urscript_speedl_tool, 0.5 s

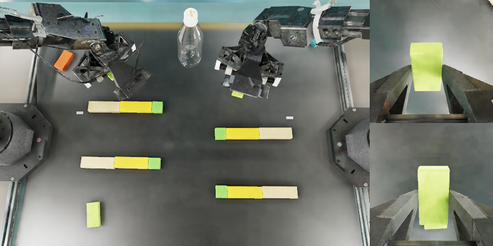R 139 652 284, -6 98 -20, -95 1 31, 27. L -205 649 329, -15 98 14, -72 -1 -69, 27. Camera 704, -1 96 27, 100 1 0

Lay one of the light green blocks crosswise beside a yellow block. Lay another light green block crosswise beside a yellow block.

speedl(in_tool([0.112, -0.040, 0.022, 0.04, 0.00, -0.18]), a=5) # right
rq_move(191) # right
speedl(in_tool([0.099, 0.036, -0.022, 0.10, 0.00, 0.46]), a=5) # left
rq_move(194) # left
